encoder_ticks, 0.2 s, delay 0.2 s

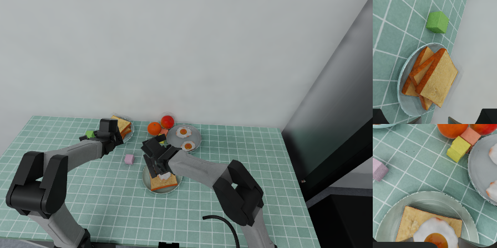R joints 53 121 92 -31 17 20, 319 62 51, 52 21 -83, 46 -88 7, 69. L joints -5 101 57 -1 -25 -112, 476 292 100, 68 36 -64, 57 29 77, 40. Camera -77 -32 828, 65 1 -76, 4 -100 3
2649,3427,3092,1697,2237,2271,69,1987,3197,2701,2034,1763,770,40

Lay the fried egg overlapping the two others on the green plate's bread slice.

2651,3426,3069,1729,2221,2291,67,1987,3197,2701,2034,1763,770,41
